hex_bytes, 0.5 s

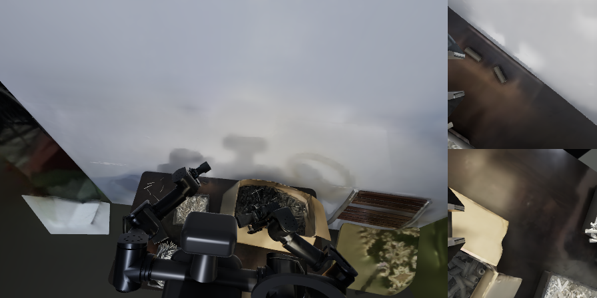R 158 1156 329, -29 95 -9, -35 -1 94, 30. L -126 1254 618, 18 94 30, 54 16 -83, 37. Camera 1357, 2 82 57, 100 -3 0

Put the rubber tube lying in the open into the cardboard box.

5AEA247E57B577E919FFF85178185F8A88955E68EF
